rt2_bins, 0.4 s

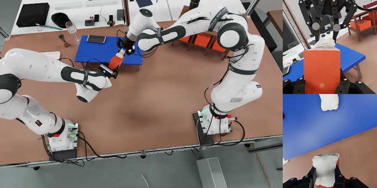R 421 68 266, 4 47 -88, -57 -72 -40, 37. L 363 125 228, 82 -50 -27, -57 -75 -34, 50. Camera -320 -10 1136, 43 -3 -90, -10 -99 -2

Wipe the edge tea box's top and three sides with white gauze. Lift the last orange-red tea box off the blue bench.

0 131 125 122 136 142 134 255 128 128 128 128 128 128 225
